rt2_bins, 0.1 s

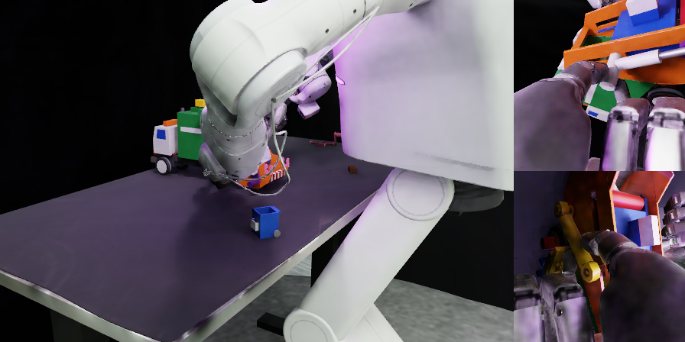R 427 -47 88, -5 45 -89, -95 25 18, 11, tips -36 -85 195, -33 -102 194, -18 -75 99, 1 -78 91, 19 -87 80. L 423 80 114, 27 -95 14, 54 3 -84, 13, tips -40 85 193, -39 105 194, -17 75 101, 3 76 93, 21 82 84. Camera -227 922 338, 54 -80 -26, -83 -56 0

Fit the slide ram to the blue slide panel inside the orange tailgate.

0 128 129 128 128 128 128 255 128 128 128 128 128 128 128 128 128 128 128 128 128 128 128 128 128 128 128 128 128 255 128 128 128 128 128 128 128 128 128 128 128 128 128 128 128
